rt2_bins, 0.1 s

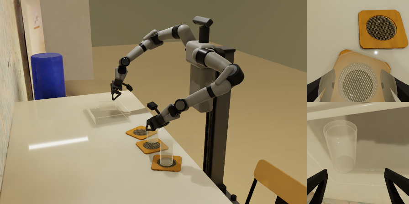R 442 -400 120, 30 -21 -93, 17 97 -17, 80. L 372 171 117, 30 -68 -67, -91 -42 1, 62. Camera 931 1690 852, -33 -88 -34, -94 35 0

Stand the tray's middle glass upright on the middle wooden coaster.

0 129 124 127 126 130 126 25 128 128 128 128 125 127 115
